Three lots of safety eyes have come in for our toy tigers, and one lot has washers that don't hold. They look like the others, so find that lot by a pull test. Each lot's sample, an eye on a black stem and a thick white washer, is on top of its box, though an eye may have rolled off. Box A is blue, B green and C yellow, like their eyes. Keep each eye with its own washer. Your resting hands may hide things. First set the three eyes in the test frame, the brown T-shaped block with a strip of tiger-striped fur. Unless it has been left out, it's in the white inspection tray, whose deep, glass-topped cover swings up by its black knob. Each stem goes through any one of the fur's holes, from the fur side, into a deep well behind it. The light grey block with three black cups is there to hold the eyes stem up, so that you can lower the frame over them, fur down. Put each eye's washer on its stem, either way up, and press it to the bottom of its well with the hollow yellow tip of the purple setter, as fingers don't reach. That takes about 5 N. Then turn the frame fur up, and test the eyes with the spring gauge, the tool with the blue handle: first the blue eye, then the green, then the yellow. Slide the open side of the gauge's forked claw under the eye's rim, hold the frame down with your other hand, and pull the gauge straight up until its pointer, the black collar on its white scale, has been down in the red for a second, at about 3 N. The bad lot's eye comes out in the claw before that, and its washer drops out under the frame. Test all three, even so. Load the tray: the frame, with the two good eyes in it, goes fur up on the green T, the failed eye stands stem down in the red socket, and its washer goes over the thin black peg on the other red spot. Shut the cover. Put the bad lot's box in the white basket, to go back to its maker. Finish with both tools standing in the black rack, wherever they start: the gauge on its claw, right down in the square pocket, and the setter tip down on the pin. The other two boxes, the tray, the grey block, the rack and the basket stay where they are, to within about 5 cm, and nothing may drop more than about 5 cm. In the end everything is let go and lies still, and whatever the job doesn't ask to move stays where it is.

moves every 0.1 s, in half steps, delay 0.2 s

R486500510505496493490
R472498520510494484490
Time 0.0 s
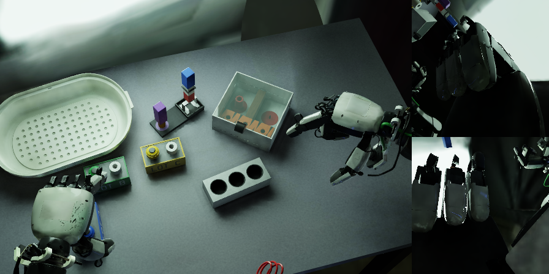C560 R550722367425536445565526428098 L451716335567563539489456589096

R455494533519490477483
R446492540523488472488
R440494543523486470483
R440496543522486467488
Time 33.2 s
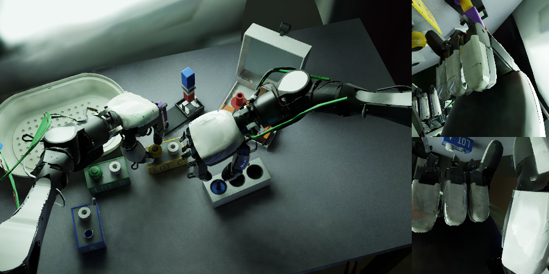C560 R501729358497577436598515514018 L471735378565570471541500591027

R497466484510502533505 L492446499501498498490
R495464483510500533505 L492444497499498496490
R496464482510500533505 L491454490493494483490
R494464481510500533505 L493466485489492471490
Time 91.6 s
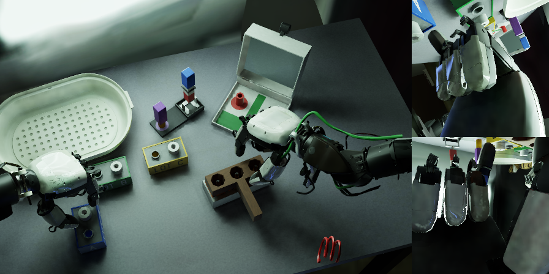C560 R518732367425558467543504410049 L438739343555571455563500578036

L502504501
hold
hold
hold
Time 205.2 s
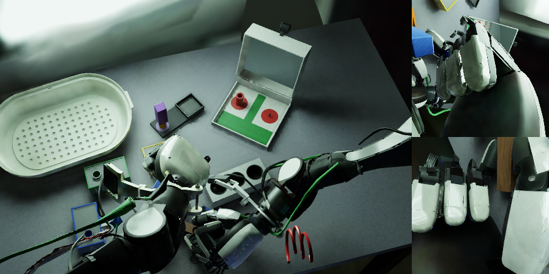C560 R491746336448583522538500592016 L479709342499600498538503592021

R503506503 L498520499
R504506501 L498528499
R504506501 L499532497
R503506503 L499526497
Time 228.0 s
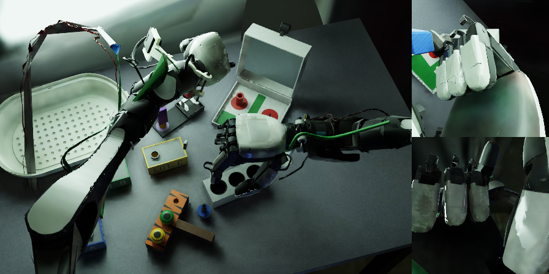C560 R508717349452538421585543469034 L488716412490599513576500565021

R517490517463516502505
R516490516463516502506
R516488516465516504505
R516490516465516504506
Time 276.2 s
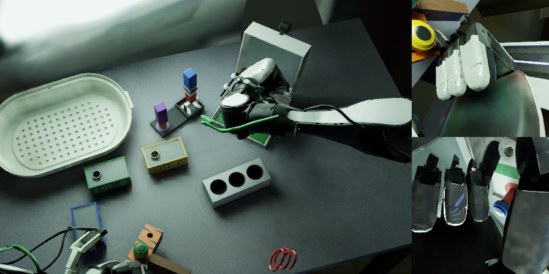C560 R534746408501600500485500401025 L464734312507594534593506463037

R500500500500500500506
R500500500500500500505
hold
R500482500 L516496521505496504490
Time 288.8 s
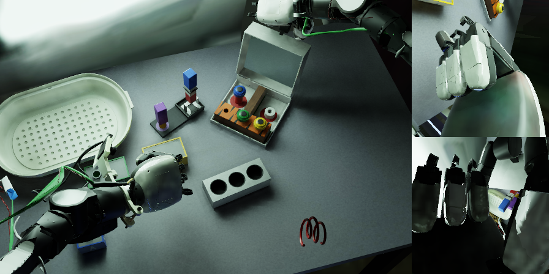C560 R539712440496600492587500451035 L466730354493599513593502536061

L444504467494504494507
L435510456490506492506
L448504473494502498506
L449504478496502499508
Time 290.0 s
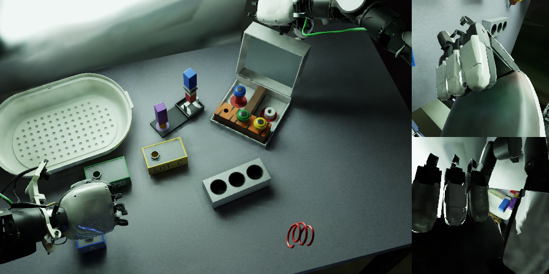C560 R539712440496600492587500451035 L442734341499600503595500530067

L492512493498502499505
L492512493498502499505
L492512493
L493510495
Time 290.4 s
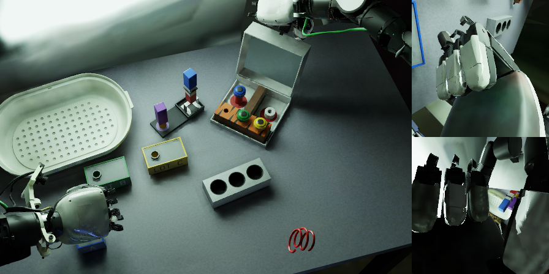C560 R539712440496600492587500451035 L440736339499600501596500529067

L497506497
hold
hold
hold
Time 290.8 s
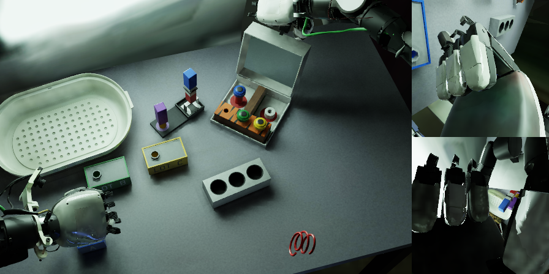C560 R539712440496600492587500451035 L439738339499600501596500529068

R500500500500500500470
R500500500501500498470
R500500500501500498479
R502498501500500500492
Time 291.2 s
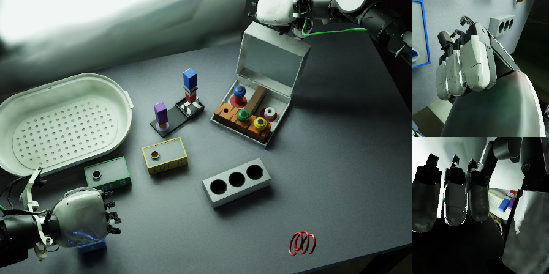C560 R539712440496600492587500452019 L439738339499600501596500528068

R504500501500500500492
R502500501500500500492
R495496490497500503490
R491490482492500506490
R482484468487500508490
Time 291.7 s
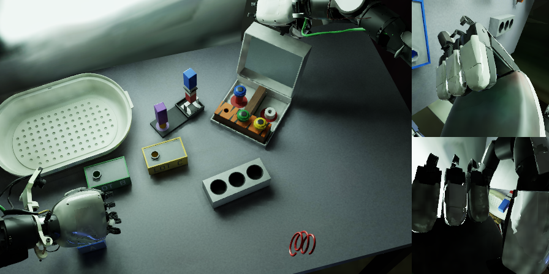C560 R539712440496600493587500451019 L439738339499600501596500528068

R477480458481498510490
R470482447478498514490
R468484440474498514490
R464490434474498514490
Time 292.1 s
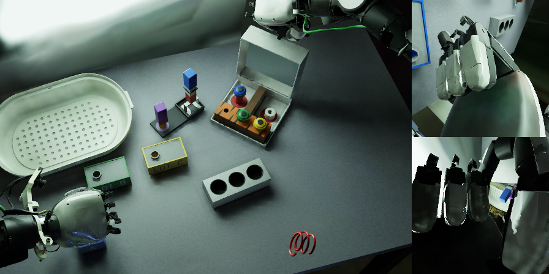C560 R536708433489598481587500451019 L439738339499600501596500528068

R466496435474498514490
R466506435474498512490
R466512435474498514490
R467522437474498512490
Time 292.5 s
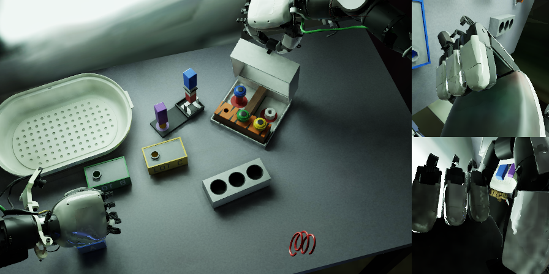C560 R529707421479591464587501451019 L439738339499600501596500528068

R468528440476500513490
R471536443487500506490
R472540446
R477546452
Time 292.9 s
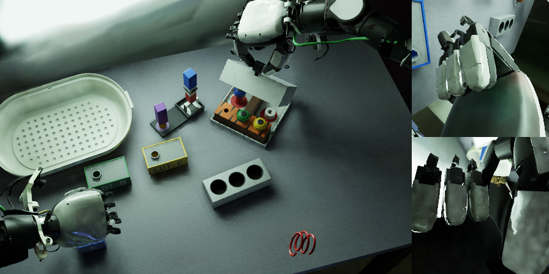C560 R522711408471582450587500451019 L439738339499600501596500528068

R478550454
R480552461
R484548467
R490534480
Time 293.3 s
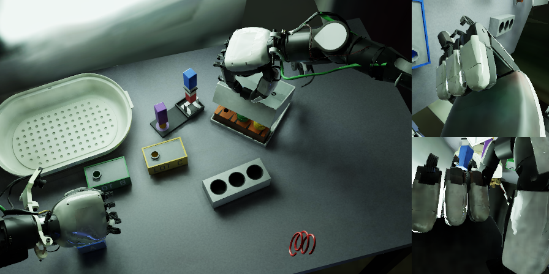C560 R516720399473582450588500452019 L439738339499600501596500528068

R491528484
R494526487503502499490
R496526488
R496520492
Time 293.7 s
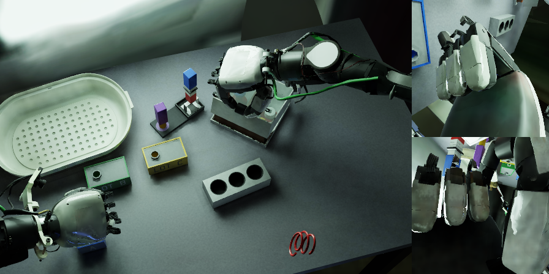C560 R514727395473583451588500452019 L439738339499600501596500528068

R498516495503502499490
R499514497505502498490
R499514497505502498490
R499514497505502498490
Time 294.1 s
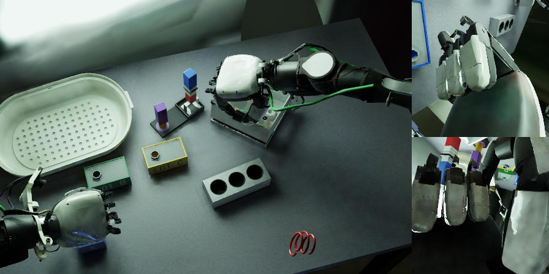C560 R514730394475585453588500453019 L439738339499600501596500528068

R499516497505502498490
R499512497
R500506500
hold
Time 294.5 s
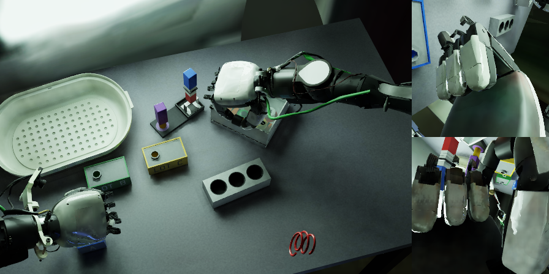C560 R513733393476586456588500452019 L439738339499600501596500528068

hold
hold
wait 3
R501500503501500498524
R501500503501500498524
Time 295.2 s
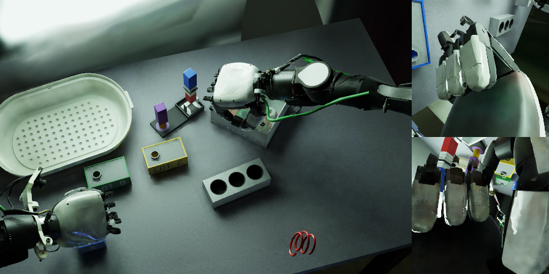C560 R513733393476587456588500452018 L439738339499600501596500528068

R500500500503500499517
R499500497500498500511
R501500498500500500507
R499500497500500500506
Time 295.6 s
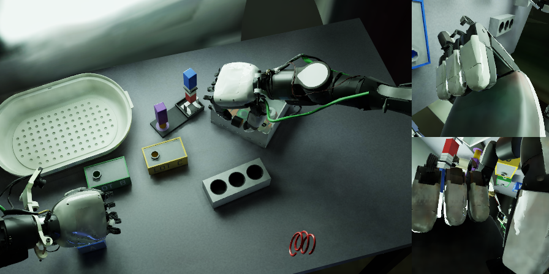C560 R513733393476587457587500451031 L439738339499600501596500528068

R500500500500500500505
R500500500500500500505
R500476500 L500508500
R500454500 L500514500
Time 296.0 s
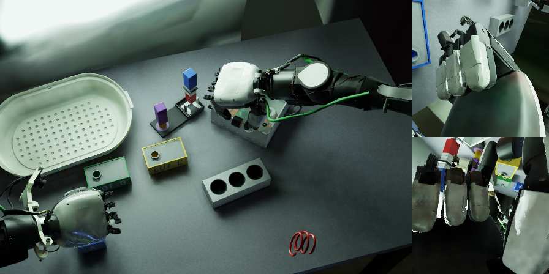C560 R513733393476587457588500452032 L439738339499600501596500528068

R501460509507496498500 L500512500
R505466510509496499500 L503514499
R503468503 L502516501
R502466501 L503518499
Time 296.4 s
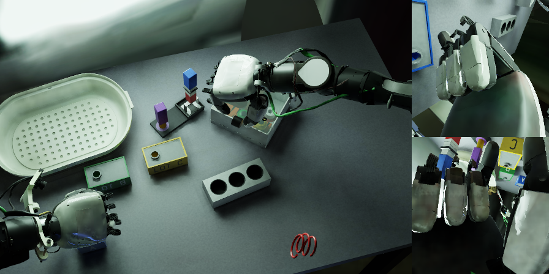C560 R513727393476586456587500451033 L439740339499600501596500528068

R502470505 L503516499
R503478503 L503512499
R501488503 L502512501499500497500
R502496501 L502514501
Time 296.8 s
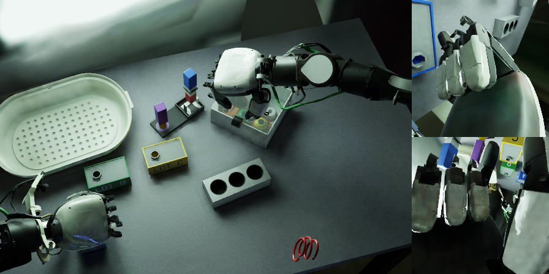C560 R513721393475587456587500451033 L439742339499600501596500528068

L502518501
L503518499
L503514499
L503508499
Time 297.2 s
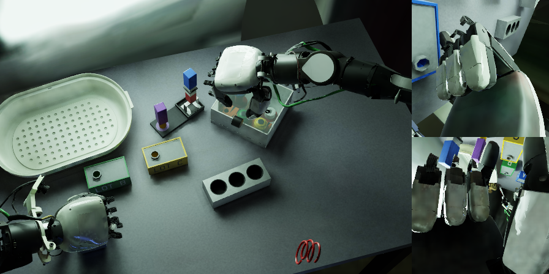C560 R513720393476587457588500452033 L439745339500600501596500528068

hold
hold
hold
L500502500500500500463
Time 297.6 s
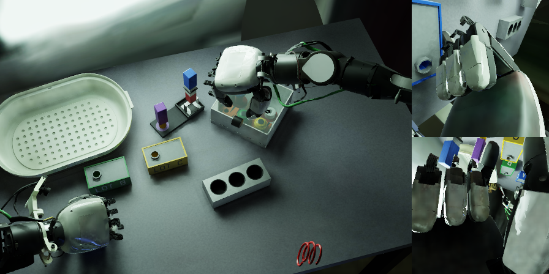C560 R514720393476587457588500452033 L439746339500600500596500528068

L500502500500500500463
L500500500500500500473
L500500500500500500486
L500500500500500500486
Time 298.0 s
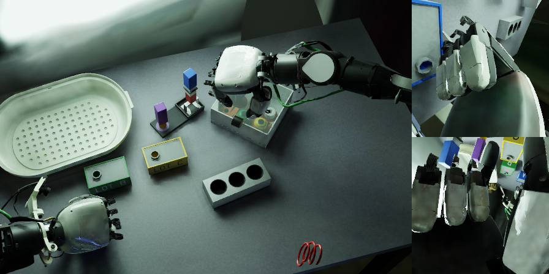C560 R514720393476587457588500452033 L439746339500600500596500528051

L500500500500500500486
L500490500
L500480500
L499468502
L497456503
L495446502
L493440502
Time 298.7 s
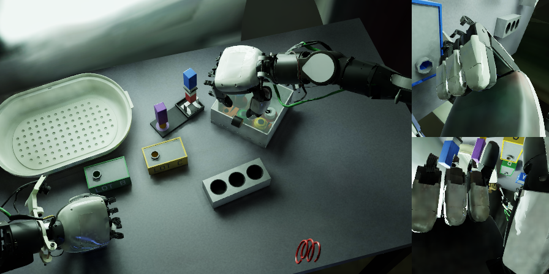C560 R514720393476587457588500452033 L440742339501600500596499528051

L490438535502490501490
L487438567502482501490
L487450586506478502490
L485466584505478504490
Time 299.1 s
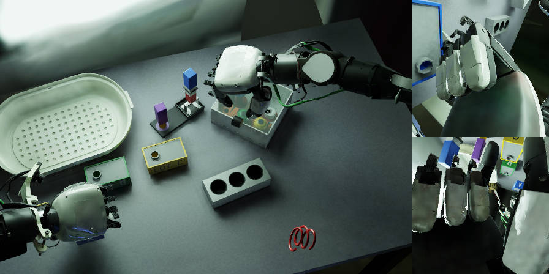C560 R514720393476587457588500452033 L440732344502600498594499534051

L487476580503478503490
L495482581503480503490
L496486583504480501490
L494488583504480501490
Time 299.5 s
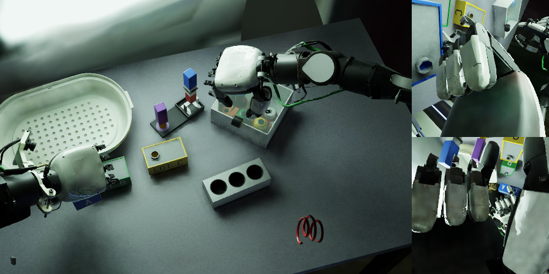C560 R514720393476587457588500452033 L437726358501600499588500548051

L494494583502480501490
L494498583502480501490
L496500583502478501490
L498504584502478501490
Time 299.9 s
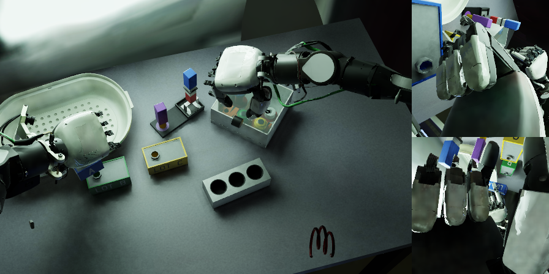C560 R514720393476587457588500452033 L435725373501600500580500560051

L498506584501478503490
L498510584501480503490
L500524578502480501490
L502538573502480501490
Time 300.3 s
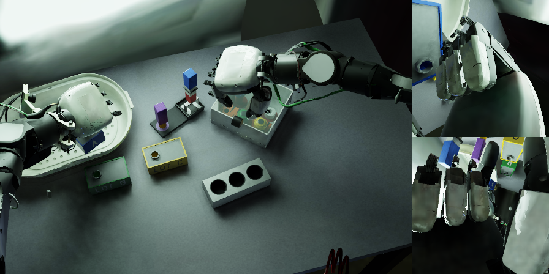C560 R514720393476587457588500452033 L433726388500600500570500571051

L506532549500486500490
L509536529
L507540517
L499544510
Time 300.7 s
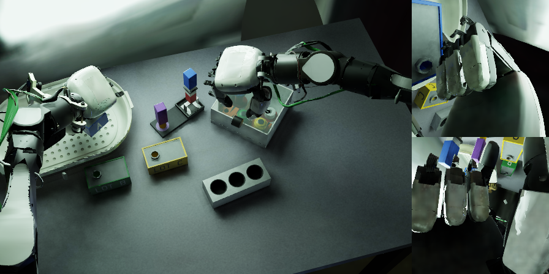C560 R513720393476587457588500452033 L434732398500600500564500577051

L501538504
L503530503
L503516503
L504514501
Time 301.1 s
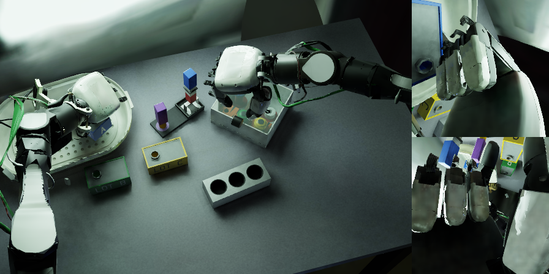C560 R513720393476587457588500452033 L433740399499600500563501578051

L503512503
L499514502
L499516502
L502514501
